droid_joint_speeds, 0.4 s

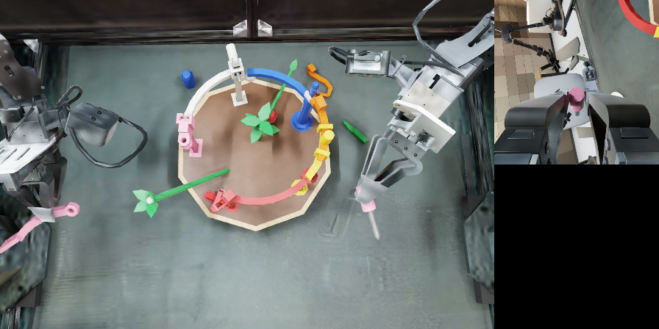R joints -48 -6 27 67 87 -25, 67 -129 266, -69 60 -40, 33 -23 -92, 14. L joints 50 -10 31 -34 104 47, 53 276 208, -75 -7 -65, 65 3 -76, 9. Camera 2 5 718, 22 1 -98, -1 -100 -1

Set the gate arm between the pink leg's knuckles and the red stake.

[0.00, 0.00, 0.00, 0.00, 0.00, 0.00, 1.00, 0.41, 0.49, -0.10, -0.32, 0.13, 0.18, 1.00]
